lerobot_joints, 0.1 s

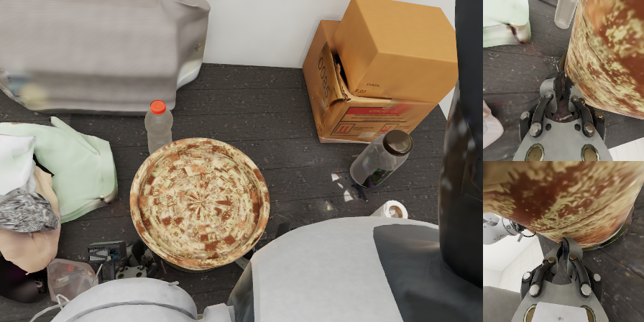R joints -109 -68 57 -103 -63 -28 3, 209 68 79, 42 89 -16, 73 -44 -53, 0. L joints 99 -23 -26 -110 11 19 53, 247 274 62, 91 -18 -37, -5 -94 34, 0. Camera -1 204 855, 51 -18 -84, -9 -98 16
{"right_j1.pos": -108.5, "right_j2.pos": -68.2, "right_j3.pos": 56.9, "right_j4.pos": -102.5, "right_j5.pos": -63.4, "right_j6.pos": -27.7, "right_j7.pos": 3.1, "right_grip.pos": 0, "left_j1.pos": 98.9, "left_j2.pos": -23.0, "left_j3.pos": -25.7, "left_j4.pos": -110.1, "left_j5.pos": 11.1, "left_j6.pos": 18.9, "left_j7.pos": 53.1, "left_grip.pos": 0}

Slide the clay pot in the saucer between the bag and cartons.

{"right_j1.pos": -108.8, "right_j2.pos": -68.9, "right_j3.pos": 57.4, "right_j4.pos": -103.6, "right_j5.pos": -63.1, "right_j6.pos": -26.7, "right_j7.pos": 2.6, "right_grip.pos": 0, "left_j1.pos": 97.7, "left_j2.pos": -24.6, "left_j3.pos": -27.5, "left_j4.pos": -112.9, "left_j5.pos": 12.4, "left_j6.pos": 19.4, "left_j7.pos": 51.8, "left_grip.pos": 0}
